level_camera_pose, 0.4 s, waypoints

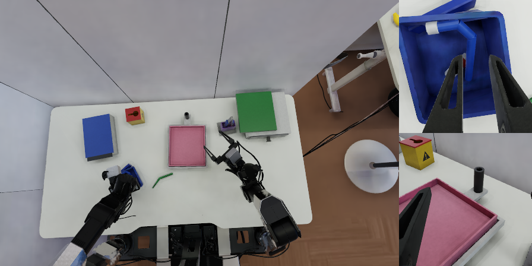R 47 804 136, -69 0 73, 73 1 69, 84. L -306 880 -12, -14 87 47, 95 -2 32, 23. Camera 960, -1 98 20, 100 1 0
R512701284431500573573501569084 L423720247486587547595498532023

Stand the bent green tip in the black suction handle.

R512701284431500573573501569085 L433718248481592534574491566030
